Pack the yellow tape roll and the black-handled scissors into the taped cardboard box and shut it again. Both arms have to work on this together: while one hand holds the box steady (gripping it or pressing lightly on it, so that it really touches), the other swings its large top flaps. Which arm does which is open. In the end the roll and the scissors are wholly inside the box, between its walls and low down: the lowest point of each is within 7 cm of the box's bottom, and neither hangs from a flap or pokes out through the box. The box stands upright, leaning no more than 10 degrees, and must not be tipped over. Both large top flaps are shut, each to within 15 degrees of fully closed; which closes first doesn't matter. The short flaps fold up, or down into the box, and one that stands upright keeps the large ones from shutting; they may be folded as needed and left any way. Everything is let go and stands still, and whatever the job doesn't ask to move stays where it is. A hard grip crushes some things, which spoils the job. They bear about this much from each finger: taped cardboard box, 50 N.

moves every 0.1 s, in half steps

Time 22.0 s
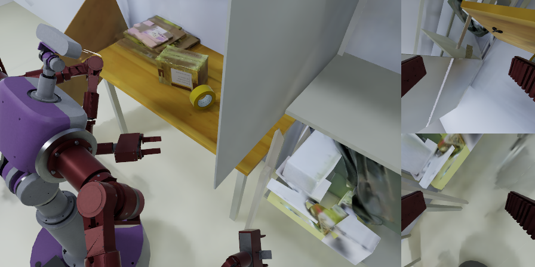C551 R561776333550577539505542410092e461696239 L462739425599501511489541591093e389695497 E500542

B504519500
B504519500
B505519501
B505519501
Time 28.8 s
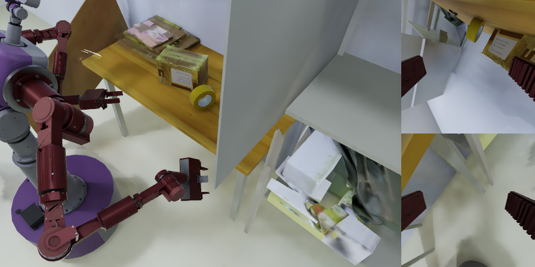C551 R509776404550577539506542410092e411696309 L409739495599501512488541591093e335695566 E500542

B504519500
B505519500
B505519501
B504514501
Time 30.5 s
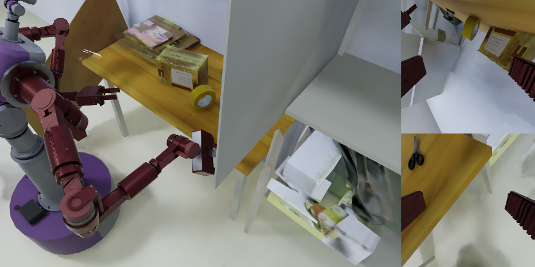C551 R524751420554578531503534406092e435678322 L405739500599501512488541591093e331695571 E500542

R539402632496500495500e634436577
R519408663499498496500e637446599
R494416690504496499500e636458618
R464428707510498502500e627474636
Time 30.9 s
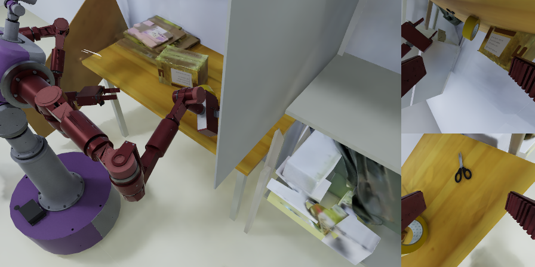C551 R527732455555577532503536407092e462667343 L405739500599501512488541591093e331695571 E500542

R432442713515498505500e616494651
R404450714518496508500e600512659
R382462704520498514500e582528667
R365470690523500520500e562544668
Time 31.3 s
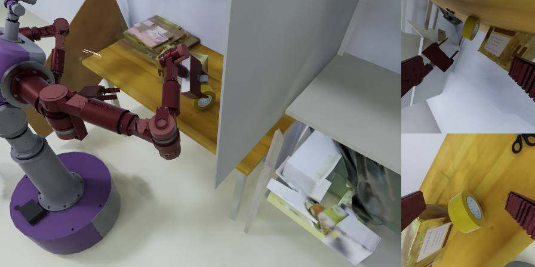C551 R506721498549576543498550413092e481670376 L405739500599501512488541591093e331695571 E500542

R355474669524502525500e543554661
R354476643523502527500e525562649
R362476618522504529500e509564634
R373478595518506530500e496562619
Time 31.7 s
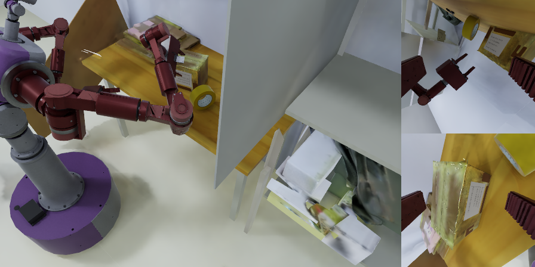C551 R477716527535577554484562423092e486682405 L404739500599501513488541591093e331695571 E500542

R389480573516506528500e489556601
R412484554512504524500e487548577
R438488535507504518500e487536556
R464492520505502509500e490520532
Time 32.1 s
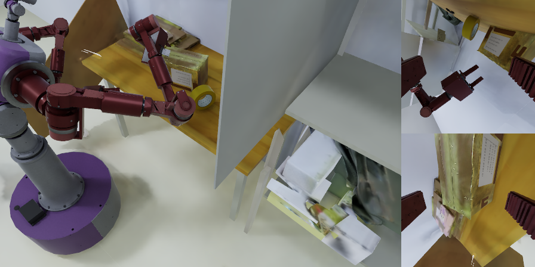C551 R460713537525577559472564429092e484691421 L404739501599501513488541591093e330695571 E500542

R485496507e496508511
hold
hold
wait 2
R515536530500502503500e494522508
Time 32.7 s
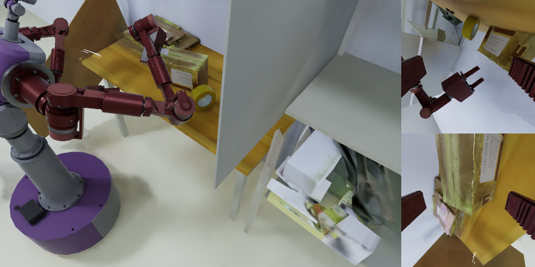C551 R460713539525576560471565430092e483693422 L404739501599501513488541591093e330695571 E500542

R540612578500504503500e478562524
R543638581e474572525
R516578537e486538512
R501520507
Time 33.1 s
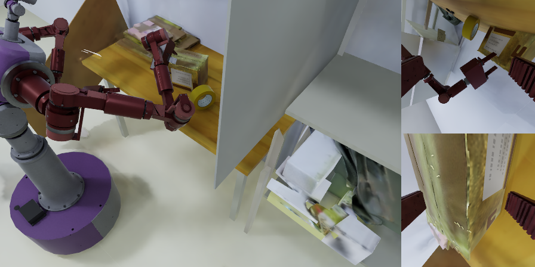C551 R466733550525577558469564429092e480702425 L404739501599501513488541591093e331695571 E500542

hold
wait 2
L503500503504502499500e498496504
L512496511517506496500e496488514
L523490517533510493500e493478522
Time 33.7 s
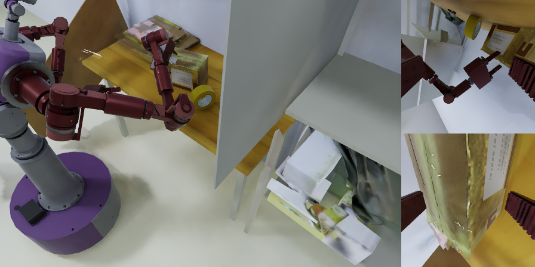C551 R466733550525577559469564429092e480702425 L406738501600498509492532594093e330693573 E500542

L533484527549512490500e489470530
L537482534565514487500e486462539
L538484541575516483500e481454542
L536488548584516484500e476448546
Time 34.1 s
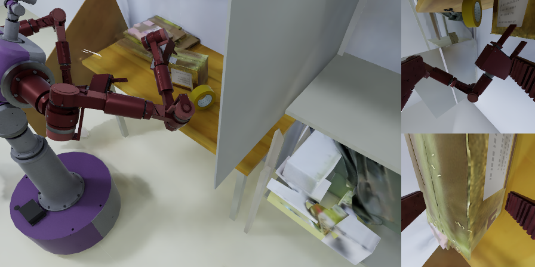C551 R466733550525577559469564429092e480702425 L413735508599487493504482598093e327685580 E500542

L533494554592516482500e472444547
L526500562597516481500e469442547
L520508567598512482500e467442544
L514516572594510483500e467444539
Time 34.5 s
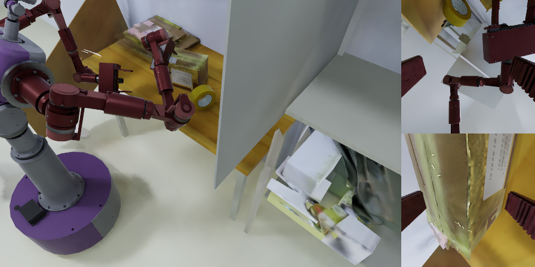C551 R466733550525577559469564429092e480702425 L418737520595487472507421560093e321674590 E500542

L510520576588510486500e467448536
L504522576579510488500e468452530
L500520568566508491500e473460523
L500516555549506493500e480470517
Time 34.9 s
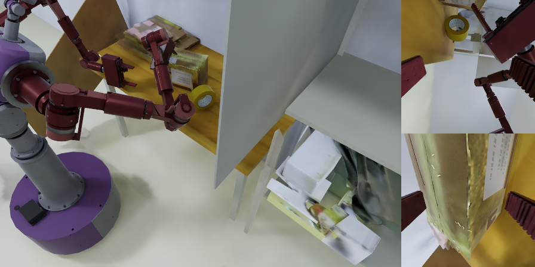C551 R466733550525577559469564429092e480702425 L419742534592498461502401510093e315665595 E500542

L500508534527502495500e488484510
L500502513512500498500e495494504
hold
hold
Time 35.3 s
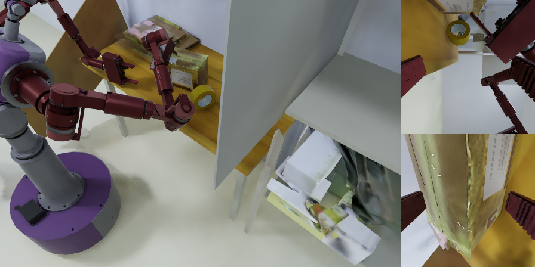C551 R466733550525577559469564429092e480702425 L419742538592500461500400501093e314663596 E500542

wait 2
L505502503509502498500e500496500
L520502514533508490500e502490496
L541502533567514480500e503480495
L558502559593518473500e503472492
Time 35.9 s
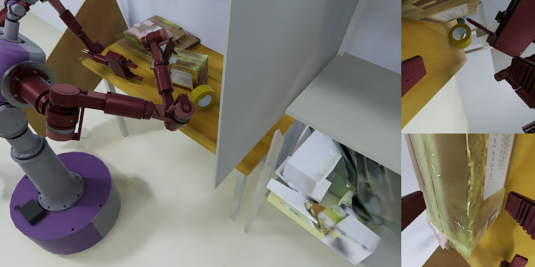C551 R466733550525577559469564429092e480702425 L425743544589506455489407466093e314661596 E500542

L568500586610520469500e504466489
L576492611619520467500e505466488
L578482628617516468500e505468488
L570472629604512472500e504472489
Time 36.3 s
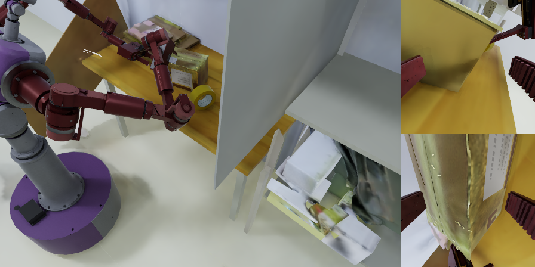C551 R466733550525577559469564429092e480702425 L440741568587525457465469412093e314654594 E500542

L555468611583508480500e502478490
L533476572551504488500e500486494
L513488528517502496500e500494497
L503496503
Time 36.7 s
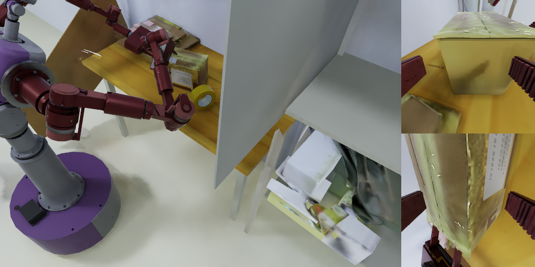C551 R466733550525577559469564429092e480702425 L446736581588531463461501408093e315651593 E500542

hold
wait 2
L500500500500500500494
R501504502 L500500500500500500494
R501506502 L500500500500500500488
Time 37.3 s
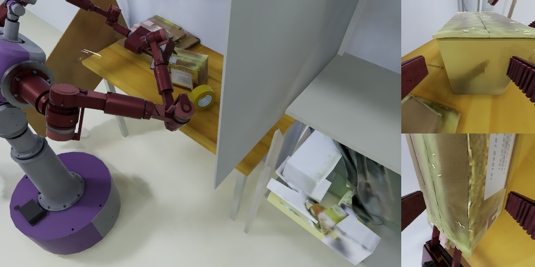C551 R466733550525577559469564430092e480702425 L446737581588531463461501408085e315651593 E500542

R501504502 L500500500500500500488
R500504503 L500500500500500500488
R500504503 L500500500500500500488
R501504502 L500500500500500500488
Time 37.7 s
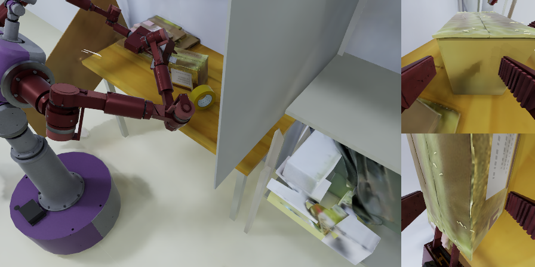C551 R466733551525576559469564430092e480702426 L446737581588531463461501408067e315651593 E500542

R501504502 L500500500500500500488
R501504502e503490497 L500500500500500500488
R501506502499498498500e505490496 L500500500500500500488
R500504503 L500500500500500500488
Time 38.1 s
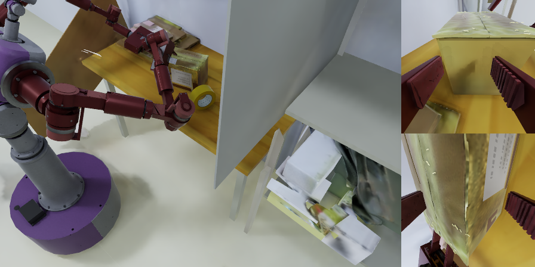C551 R466735551525577559470564429092e480702426 L446737581588531463461501408050e315651593 E500542

L500500500500500500488
R500502500500500500494 L500500500500500500488
R500500500500500500494 L500500500500500500488
R500500500502500499488 L500500500500500500488
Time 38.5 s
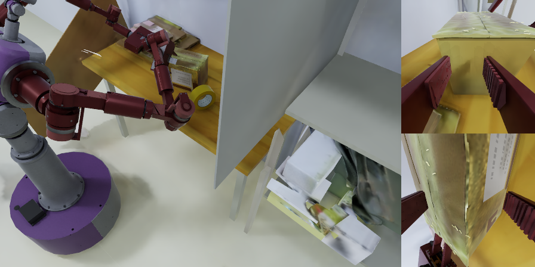C551 R466735551525577559470564429085e480702425 L446737581588531463461501408032e315651593 E500542

R500500500502500499488 L501500502500500500488
R500502500500500500488 L500500500500500500488
R500500500501500502488 L500500500500500500488
R500500500500500500488 L501500502500500500489
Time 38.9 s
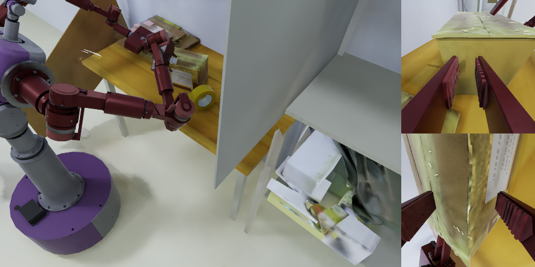C551 R467735551525576559470564429067e480702425 L446736581588531463461500408015e315651592 E500542

R500500500500500500488 L500500500500500500491
R500498500500500500488 L499500498500500500493
R500500500500500500488 L500500500500500500495
R500500500500500500488 L500500500500500500495
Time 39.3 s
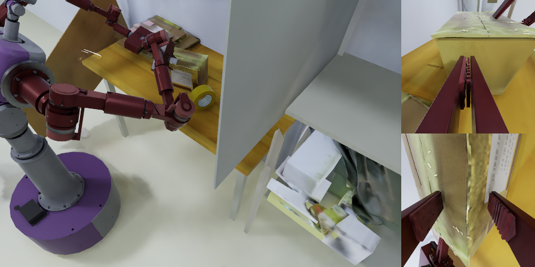C551 R466735551525577559470564429049e480702425 L446737581588531463461500408000e315651592 E500542

R500500500500500500488
R500500500500500500488
R500500500500500500488
R500500500500500500490 L500500500500500500504
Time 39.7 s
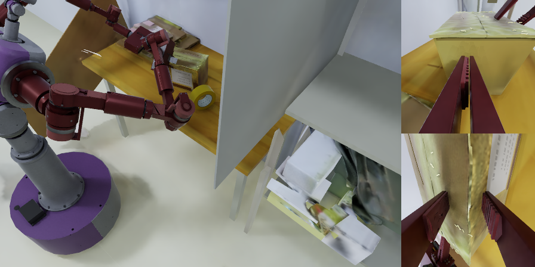C551 R467734552525576560470565430036e480702425 L446737581588531463461500408000e315651592 E500542

R500500500500500500493
R500500500500500500494
R500500500500500500494
R500502500500500500494
R500500500500500500504
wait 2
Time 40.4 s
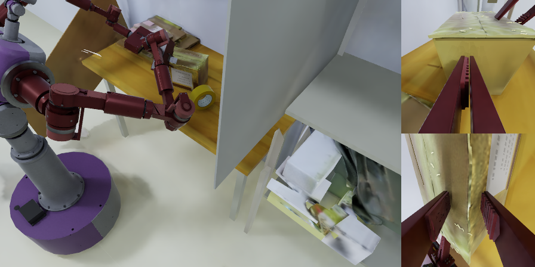C551 R467734552525576560471565430035e480702425 L446737581588531463461500408000e315651592 E500542

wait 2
L509500492
L520498486
L521496482
L521496482
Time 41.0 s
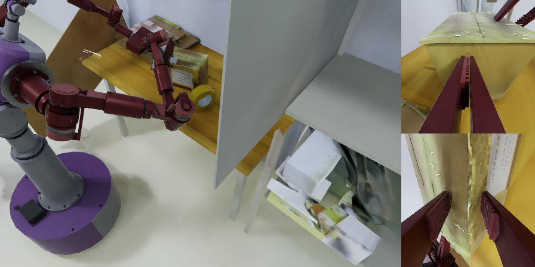C551 R467734552525576560471565430035e480702425 L450736578587531463460501408000e317652590 E500542

L518498487
L516498491
L513492494
L509490495
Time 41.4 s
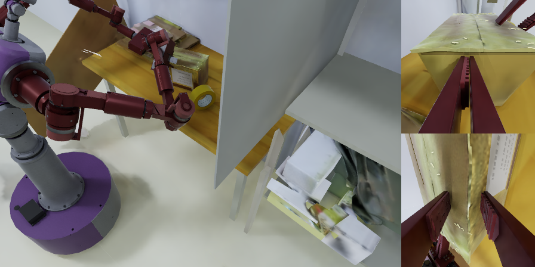C551 R467734552526576560470565430034e480702425 L453736576587532463461501408000e319652588 E500542

L505486496
L503484497
L503480500
L504480502
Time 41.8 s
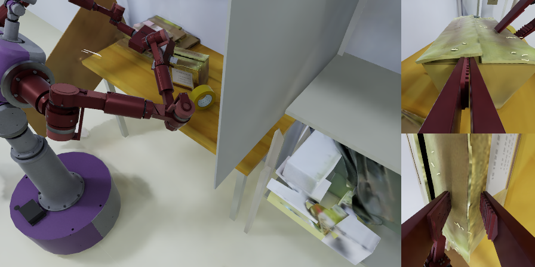C551 R467733552526576560470565430033e480702425 L454732576587531463461501408000e319650588 E500542

L504480505
L504480505
L505480509
L506480510
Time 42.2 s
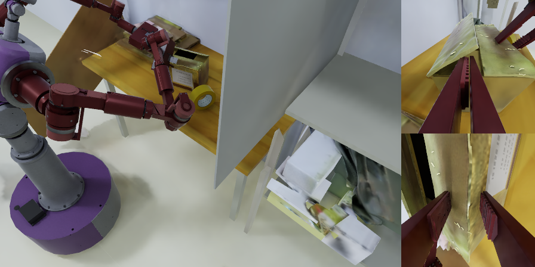C551 R467733552526576560470565430033e480702425 L455728577588531463461500408000e319648587 E500542

L492488506
L480498501
L482506491
L490508482
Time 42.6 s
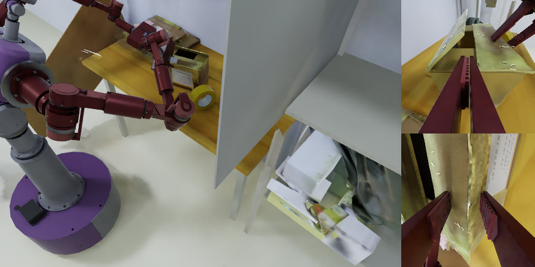C551 R467733552526576560470565430032e480702425 L452728576587532462460501408000e318646588 E500542

L507504484
L522500489
L523500491
L518492500
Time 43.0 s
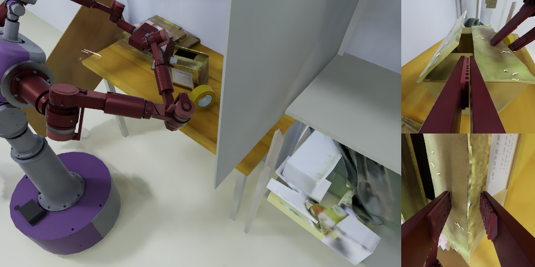C551 R467733552526576560470565430032e480702425 L455727574587531463461500408000e319647586 E500542

L516484510
L515484511
L514486514
L513484518
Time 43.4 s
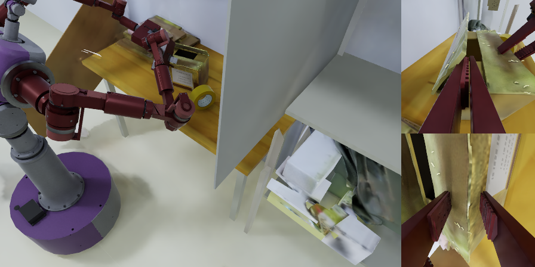C551 R467733552526576560470565430032e480702425 L459724577588531463461500408000e321647584 E500542

L511484519
L511484522
L509490516
L509496516
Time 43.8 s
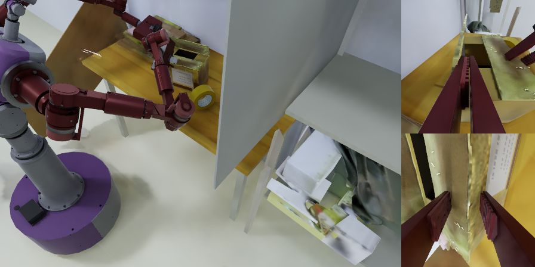C551 R467733552526576560470565430032e480702425 L461721581588531463461501408000e322648583 E500542

L511498522
L512498527
L511500525
L509500523
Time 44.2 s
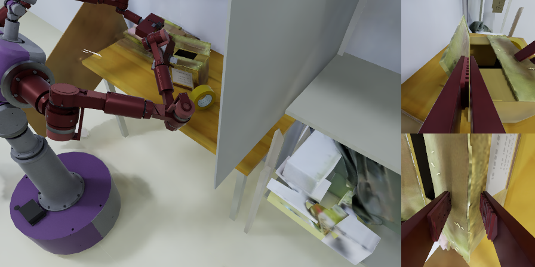C551 R467733552526576560470565430032e480702425 L463720587588531463461500408000e324652583 E500542

L508504522e502528506
L508508519e502532506
L508510519
L507508518
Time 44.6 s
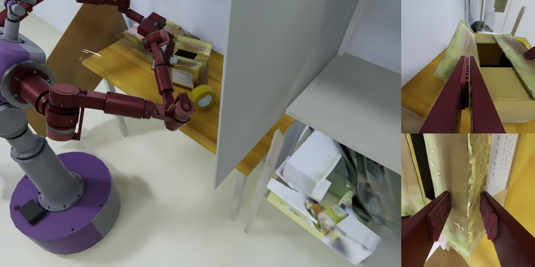C551 R467733552526576560470565430032e480702425 L465722591588531463461501408000e325658583 E500542

L505508515
L503506510
L505508509
L506508510
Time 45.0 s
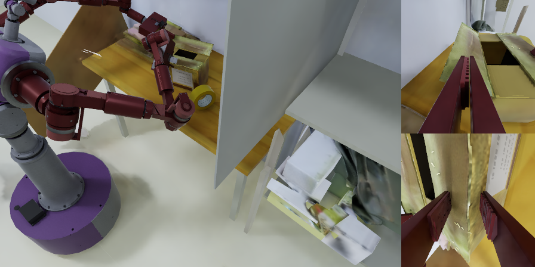C551 R467733552526576560470565430032e480702425 L466723593588531463461501408000e326662583 E500542

L503508510
L504506507
L501504504
L497490497
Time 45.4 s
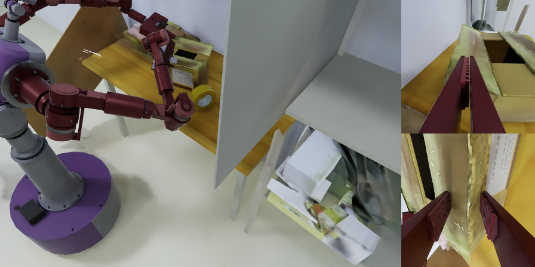C551 R467733552526576560470565430032e480702425 L466724594587531463461500408000e327664582 E500542

L496478493
L496470493
L496480495
L499492498e492496509
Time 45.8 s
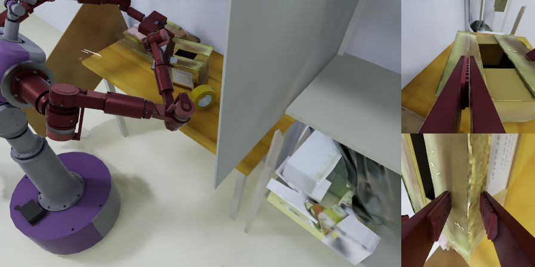C551 R467733552526576560470565430032e480702425 L466720592587531462460501408000e326659582 E500542

Le494504508
hold
hold
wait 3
L498504491e498496501
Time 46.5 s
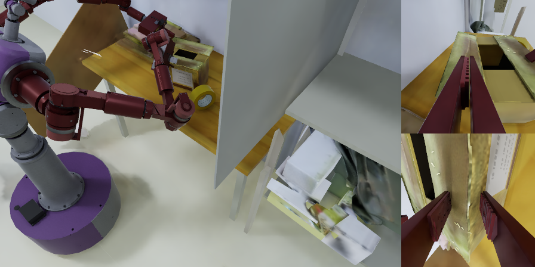C551 R467733552526576560470565430032e480702425 L466720591587531462460501408000e325659583 E500542

L491516471502502499500e496484501
L480528446e494470500
L474532435e492460499
L472530442e493464498
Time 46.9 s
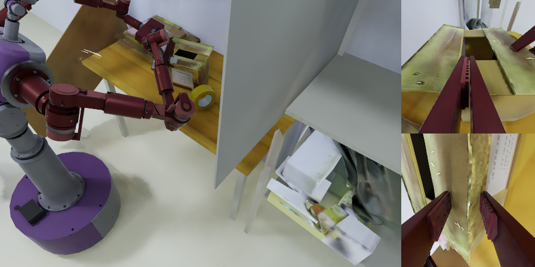C551 R467733552526576560470565430032e480702425 L461727580587531461459502409000e324654583 E500542

L479520463e494476500
L491506484e497488500
hold
hold
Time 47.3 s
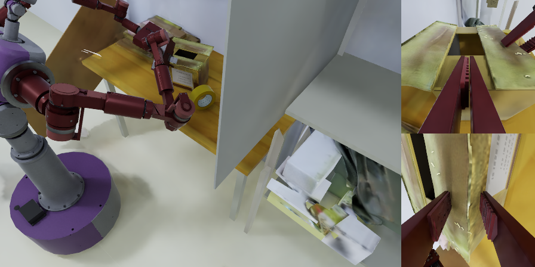C551 R467733552526576560470565430032e480702425 L460728577587531461459501409000e324652583 E500542

hold
hold
R499500498500500500514 L501508504
R499498498500500500514 L504514507
R499492498500500500505 L504512505
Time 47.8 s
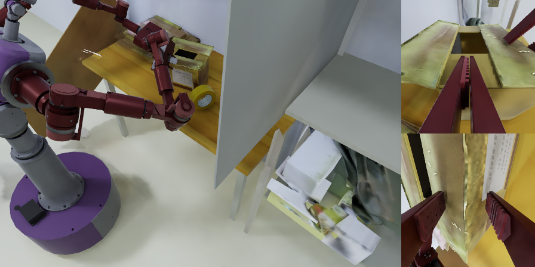C551 R467734551525576559470564430046e480701425 L460729579587531462460502409000e324653583 E500542

R499484496 L501508502
R499482496 L501506502
R499482498 L503506503
R499486498 L503506503
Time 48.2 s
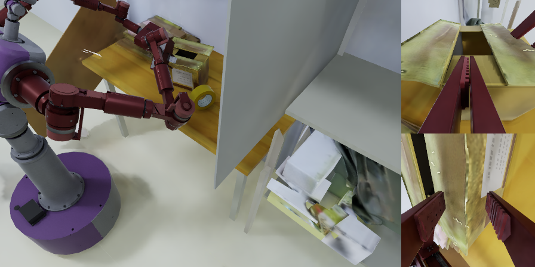C551 R466732550525577559470564429046e481700425 L461730580587530462460501408000e324654583 E500542

R500488497 L501506502
R499490498 L500504500
R499490498500500500495e504484499
R500488500500500500495e506482498 Le492504509
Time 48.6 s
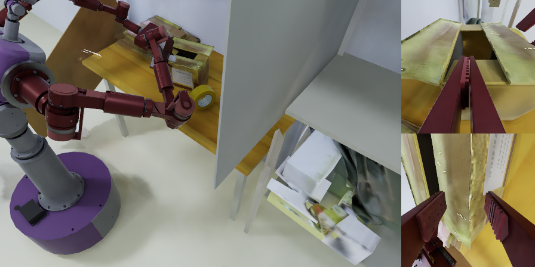C551 R466730550525577559471564429043e481699425 L461731580587531462460502409000e324655583 E500542

R500488500500500500490 Le492504512
R500490500501500502490
R500492500501500502490
R500494500500500500490
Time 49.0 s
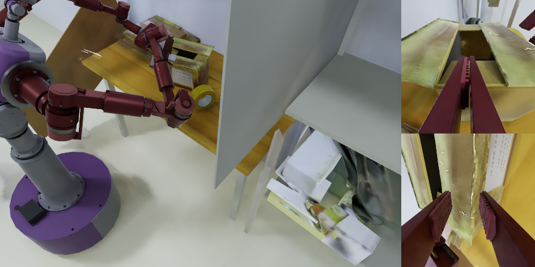C551 R465728550524577559471564429029e482697425 L461731579587531462459502409000e324656584 E500542

R500494500500502500490
R500492500502502499490
R500494500502500499490
R500494500500500500491
